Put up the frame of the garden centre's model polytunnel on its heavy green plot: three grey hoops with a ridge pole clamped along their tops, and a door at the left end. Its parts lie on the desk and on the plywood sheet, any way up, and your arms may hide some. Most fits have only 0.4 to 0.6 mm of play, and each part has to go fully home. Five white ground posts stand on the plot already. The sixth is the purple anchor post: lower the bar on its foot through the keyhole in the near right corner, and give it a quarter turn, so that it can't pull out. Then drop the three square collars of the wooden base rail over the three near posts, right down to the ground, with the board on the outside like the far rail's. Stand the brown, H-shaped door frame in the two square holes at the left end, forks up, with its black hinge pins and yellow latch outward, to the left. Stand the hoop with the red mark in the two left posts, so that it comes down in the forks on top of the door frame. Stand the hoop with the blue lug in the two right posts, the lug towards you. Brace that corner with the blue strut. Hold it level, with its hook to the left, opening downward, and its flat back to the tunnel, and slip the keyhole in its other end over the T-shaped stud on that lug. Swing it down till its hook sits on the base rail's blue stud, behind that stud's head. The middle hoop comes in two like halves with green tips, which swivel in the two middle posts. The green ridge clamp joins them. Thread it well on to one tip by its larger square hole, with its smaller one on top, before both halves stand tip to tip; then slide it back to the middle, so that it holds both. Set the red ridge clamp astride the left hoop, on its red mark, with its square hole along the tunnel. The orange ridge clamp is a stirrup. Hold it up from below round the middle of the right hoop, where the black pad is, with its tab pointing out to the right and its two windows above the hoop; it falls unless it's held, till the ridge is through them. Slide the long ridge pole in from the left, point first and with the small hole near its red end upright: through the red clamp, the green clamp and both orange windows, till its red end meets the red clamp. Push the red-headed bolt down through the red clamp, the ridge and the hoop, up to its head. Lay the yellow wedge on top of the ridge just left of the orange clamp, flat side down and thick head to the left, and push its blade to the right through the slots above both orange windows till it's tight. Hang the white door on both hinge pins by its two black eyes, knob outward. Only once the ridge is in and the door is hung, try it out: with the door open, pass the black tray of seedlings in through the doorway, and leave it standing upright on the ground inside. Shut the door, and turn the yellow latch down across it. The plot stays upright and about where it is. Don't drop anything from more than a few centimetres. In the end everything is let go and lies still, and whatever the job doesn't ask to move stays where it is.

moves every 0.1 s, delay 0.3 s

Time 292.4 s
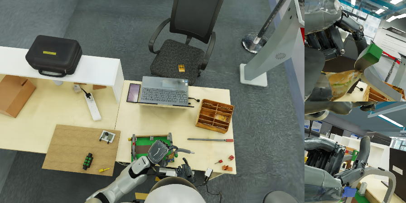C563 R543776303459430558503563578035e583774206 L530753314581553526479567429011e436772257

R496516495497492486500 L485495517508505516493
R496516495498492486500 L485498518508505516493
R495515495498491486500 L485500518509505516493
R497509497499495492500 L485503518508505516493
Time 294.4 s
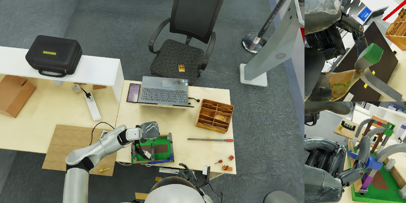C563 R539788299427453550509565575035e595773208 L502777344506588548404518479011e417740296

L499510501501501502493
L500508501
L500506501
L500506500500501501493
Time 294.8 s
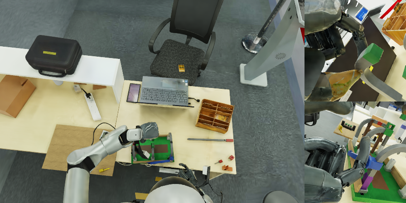C563 R539788299427453550509565575035e595773208 L501782346503587550403514481011e418740296

L500506500501501502493e502497503
L501505500
L500502503
L501501502
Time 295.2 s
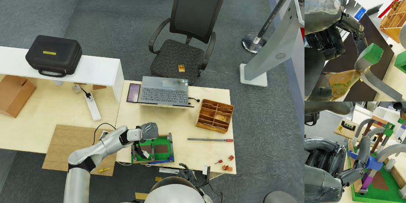C563 R539788299427453550509565575035e595773208 L500785346502587550403513481011e419741296

hold
hold
hold
hold
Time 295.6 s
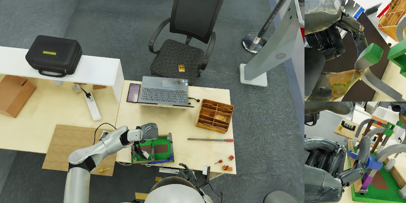C563 R539788299427453550509565575035e595773208 L500787346501586550402512482011e419740297

L500501501500501501493
L500502501
L501503500
L501505500
L500506500
L500505499
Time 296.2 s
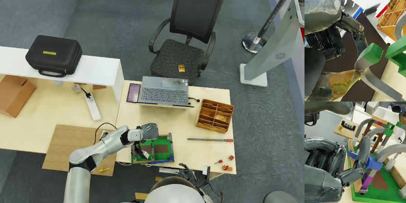C563 R539788299427453550509565575035e595773208 L500787347501586550402511482011e420740297

L500505499
L500506499
L500507499
L500505499
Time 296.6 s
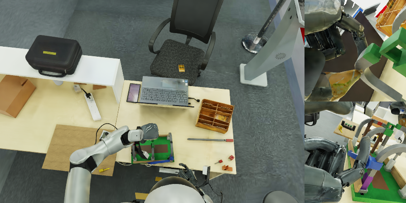C563 R539788299427453550509565575035e595773208 L501789347501586551402511483011e420741297

L500505500
L500506500
L500507499
L500505499
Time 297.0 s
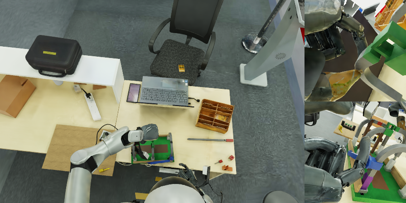C563 R539788299427453550509565575035e595773208 L501791347501586551402511483011e421741296

L500505500
L500506500
L500507499
L500505499
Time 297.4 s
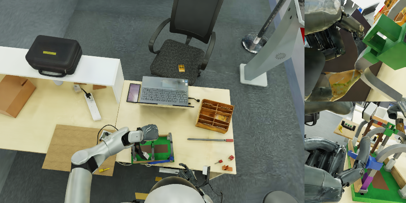C563 R539788299427453550509565575035e595773208 L501793347501586551402511483011e422742296

L500503500
hold
L500500500
hold
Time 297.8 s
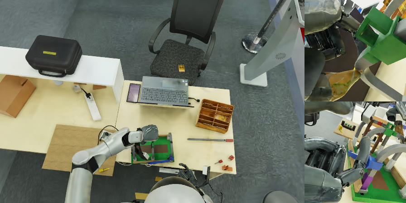C563 R539788299427453550509565575035e595773208 L501794347501586551402511483011e422743296

hold
hold
L500500500500500500522
L500500500500500500522
L500500500500500500513
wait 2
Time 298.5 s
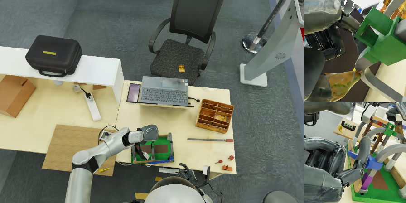C563 R539788299427453550509565575035e595773208 L501794347501586551402512483018e422743296

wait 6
L500490494
L499479488
L498473487500500500508
L497472487500500500508
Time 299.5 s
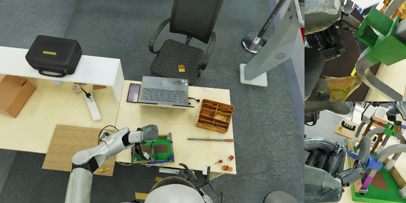C563 R539788299427453550509565575036e595773208 L501794346501586551402511483024e422742296

L499467483500502502505
L499462479500504504500
L501475474500505504500
L501492474500505505500
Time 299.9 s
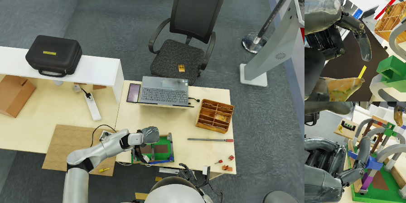C563 R539788299427453550509565575036e595773208 L501783339501587550402510484029e417740296

L500502475499505505500
L500500486500503502500
L499507496
L499513500500500501500
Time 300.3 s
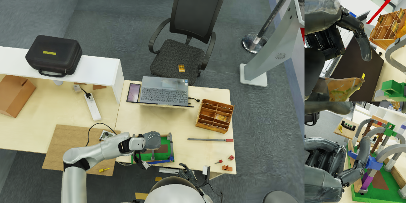C563 R539788299427453550509565575036e595773208 L502776329498587549401503490029e414737298

L499515499
L501511499499501501500
L501509499
L501507499
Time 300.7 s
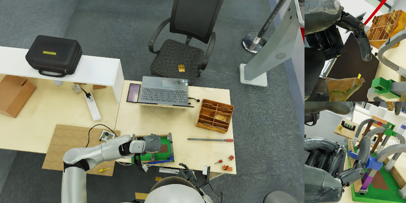C563 R539788299427453550509565575036e595773208 L501779327497587549400501492029e414737297

L500507498
L500507499
L500507499
L500506499500501500500
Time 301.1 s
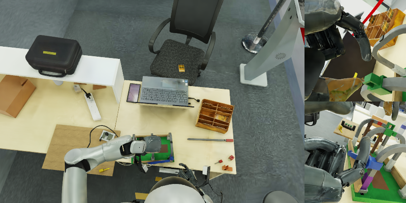C563 R539788299427453550509565575036e595773208 L502782327497587549400500493029e415738297

L500504499
L500502499
hold
hold
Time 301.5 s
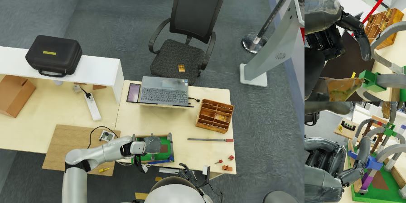C563 R539788299427453550509565575036e595773208 L501784327497587549400500493029e415739296

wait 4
L500506503
L500511506500501501500
L499512506
L500506503
L500505502500501500500
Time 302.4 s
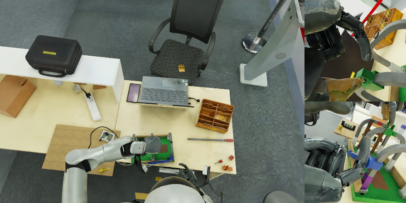C563 R539788299427453550509565575036e595773208 L501786327497587549400500494029e415739296

L500505503
L499506503
L500505503
L500505502
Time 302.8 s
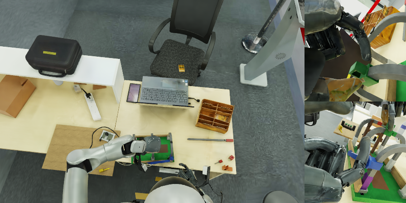C563 R539788299427453550509565575036e595773208 L501789329497587549400500495029e417740296

L500505502
L500505502
L500503502
L500501500
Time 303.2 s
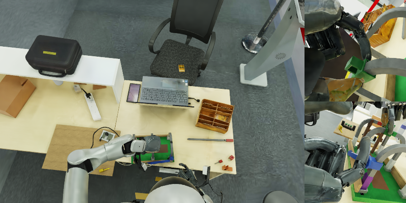C563 R539788299427453550509565575036e595773208 L501791330497587549400500495029e417741296

hold
hold
hold
L499500500500501500468
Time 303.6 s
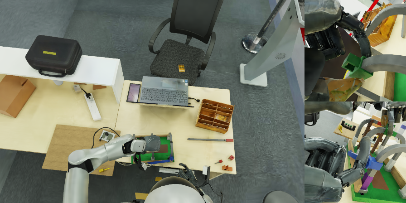C563 R539788299427453550509565575036e595773208 L501792330497587549400500495029e418741296

L499500500500500500468
L499500501500500500487
L499500501500500500487
L499500501500500500487
hold
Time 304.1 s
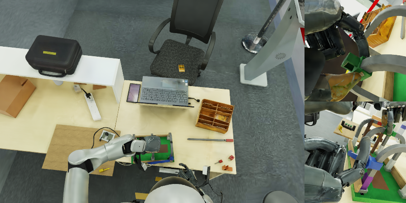C563 R539788299427453550509565575036e595773208 L501792330498587549400500496017e418741296

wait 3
L500499500
L500498500
L500498502
L500498504
L500499505
L501498506
L500498508
L500500500500500500490
L500500500
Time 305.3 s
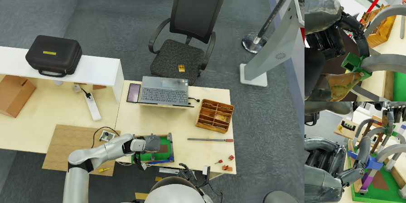C563 R539788299427453550509565575036e595773208 L501792331498588548400500497017e418741296

hold
hold
hold
hold
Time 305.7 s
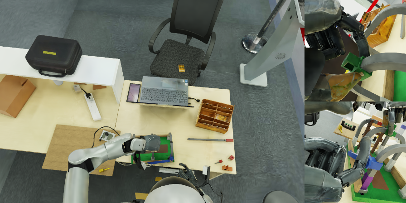C563 R539788299427453550509565575036e595773208 L501792331498588548400500497017e418740296

hold
L501500499
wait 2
L501500501
L501500503
L501500504
L500500505
L499500506
L500500500500500500490
L500500500
